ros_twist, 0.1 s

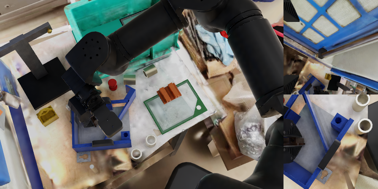R 439 -166 52, 0 0 -100, 40 92 0, 18. L 265 227 540, 56 -11 -82, -18 -98 1, 108. Camera 178 19 1032, 16 -31 -94, -88 -47 0

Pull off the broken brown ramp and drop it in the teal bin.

right_twist: {linear: {x: 0.001, y: -0.001, z: 0.161}, angular: {x: 0.00, y: 0.00, z: 0.00}}
right_gripper: {position: 0.000}
left_twist: {linear: {x: 0.000, y: 0.000, z: 0.000}, angular: {x: 0.00, y: 0.00, z: 0.00}}
left_gripper: {position: 0.108}
